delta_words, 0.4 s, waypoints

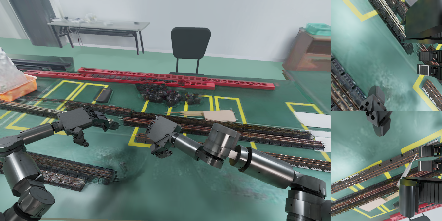R -5 560 428, 28 94 17, 30 8 -95, 76, tips -59 -50 146, -81 -137 145, -57 -155 142, -6 -90 64. L -349 574 488, -3 100 -7, 35 7 93, 89, tips -60 65 140, -78 164 130, -57 191 129, -11 105 32. Base. Camera 697, 0 66 75, 100 0 0

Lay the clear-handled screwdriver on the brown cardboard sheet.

R right 0 open 1t500500500r500500500 L right 0 open 1t500500500i500500500m500500500 B520499501
